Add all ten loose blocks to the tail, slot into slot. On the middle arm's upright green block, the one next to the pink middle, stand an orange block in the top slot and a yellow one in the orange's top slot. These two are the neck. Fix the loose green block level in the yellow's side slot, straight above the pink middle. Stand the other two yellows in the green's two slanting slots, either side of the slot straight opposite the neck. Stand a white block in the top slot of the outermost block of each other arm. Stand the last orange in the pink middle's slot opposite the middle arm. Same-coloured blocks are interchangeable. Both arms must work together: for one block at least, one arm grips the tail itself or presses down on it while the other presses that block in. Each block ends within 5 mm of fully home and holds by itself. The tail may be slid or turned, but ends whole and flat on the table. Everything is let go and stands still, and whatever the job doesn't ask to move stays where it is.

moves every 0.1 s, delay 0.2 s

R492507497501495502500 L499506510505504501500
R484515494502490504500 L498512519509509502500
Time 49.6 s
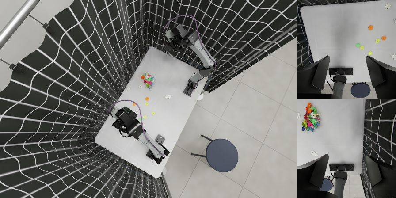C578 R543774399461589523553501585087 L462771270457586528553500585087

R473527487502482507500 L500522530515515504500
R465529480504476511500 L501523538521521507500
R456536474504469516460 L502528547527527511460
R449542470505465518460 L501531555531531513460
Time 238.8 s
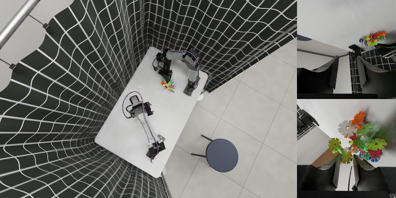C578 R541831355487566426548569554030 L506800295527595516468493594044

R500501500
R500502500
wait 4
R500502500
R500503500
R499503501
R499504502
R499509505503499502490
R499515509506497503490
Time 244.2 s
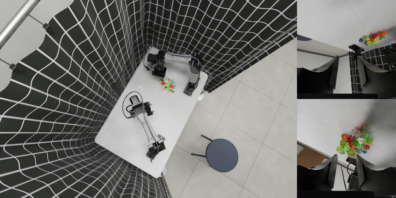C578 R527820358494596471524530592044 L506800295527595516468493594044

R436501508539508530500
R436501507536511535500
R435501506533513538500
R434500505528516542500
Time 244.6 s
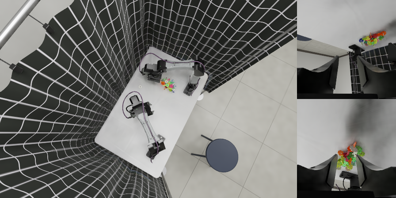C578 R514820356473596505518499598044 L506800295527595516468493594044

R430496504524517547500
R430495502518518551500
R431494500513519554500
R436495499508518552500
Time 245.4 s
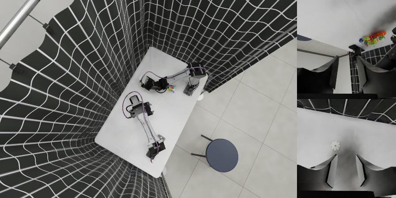C578 R488830352427553543543486589044 L506800295527595516468493594044

R480509499498508521500
R487502500497506516500
R491499500498505513500
R494498500498504511500
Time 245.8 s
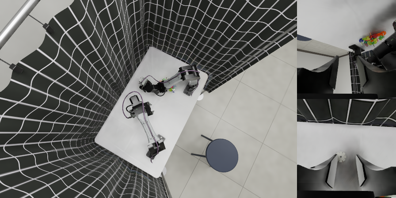C578 R482835352422542547548492587044 L506800295527595516468493594044

R496500501498504509500
R498503501498504507500
R499504501499504507500
R498503500499503506500
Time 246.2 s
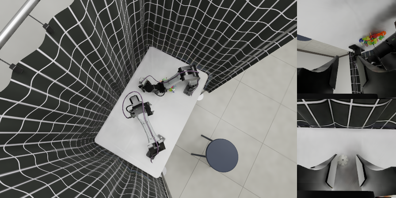C578 R481834352421539547550495587044 L506800295527595516468493594044

R496498499499502506500
R494492499498501506500
R494492499498501505500
R496495499499500503500
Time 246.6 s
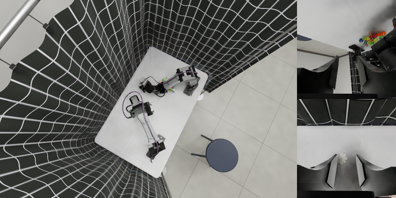C578 R482836352421537549552497585044 L506800295527595516468493594044

R498497499
hold
hold
hold
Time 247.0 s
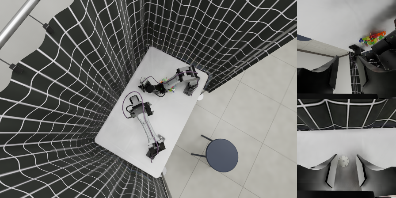C578 R481835352421535549553499585044 L506800295527595516468493594044

hold
R500503498500506499500
R501505497500513499500
R500508496500518499500
R501509498501521498500
R505511502501524498500
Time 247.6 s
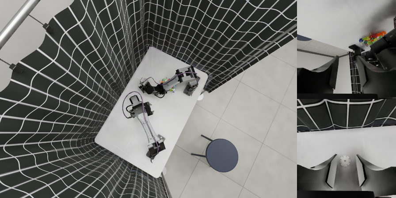C578 R480835350424534555559501581044 L506800295527595516468493594044

R508512504502525497500
R511515506502519496500
R512517508503512495500
R513517510503507494500
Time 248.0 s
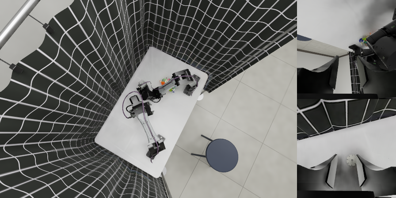C578 R478837348435534568573504568044 L506800295527595516468493594044

R509512508503505495500
R507511507503503496500
R506511506503503496500
R507512506503502495500
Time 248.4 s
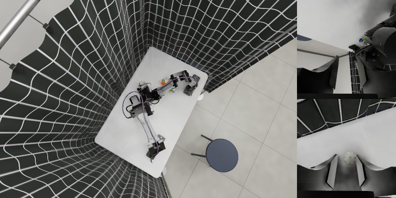C578 R480841349439535571576503565044 L506800295527595516468493594044

R507513505502501494500
R507510505502501494500
R507509504502501495500
R507509505502501495500
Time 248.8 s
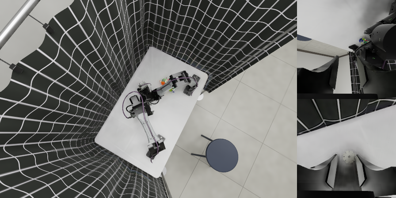C578 R480842349439535571577502564044 L506800295527595516468493594044

R507509504502501495500
R507508505502501495500
R507509505502501494500
R506508504502501494500
R505506504502500495500
R504506503501500496500
R503506502501500496500
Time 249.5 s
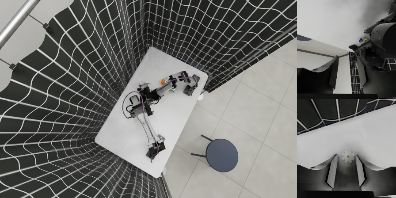C578 R481843349440535572577501564044 L506800295527595516468493594044

R503505501501499496500
R503505500501499497500
R503505500500499497500
R503505500
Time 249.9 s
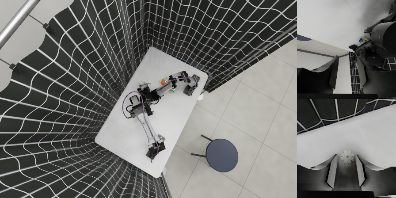C578 R481843350441535573577500563044 L506800295527595516468493594044

R503505500500499497460
R502505500500499497460
R502505500500499497471
R502505499500499497471
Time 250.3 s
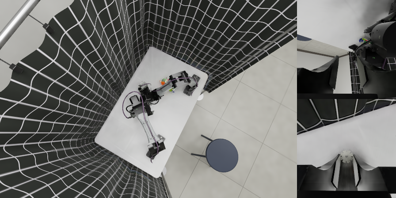C578 R481843350441535573578500563030 L506800295527595516468493594044

R502505499500499497471
R498494500501501502490
R494483502501502507490
R495478502501502506490
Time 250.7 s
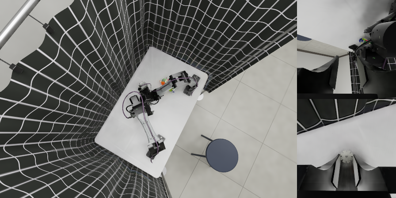C578 R481843350441535573578499563030 L506800295527595516468493594044

R497473502501502505490
R499465501500502502490
R501458501499501500490
R514448505493502494490
R524439506486504490490
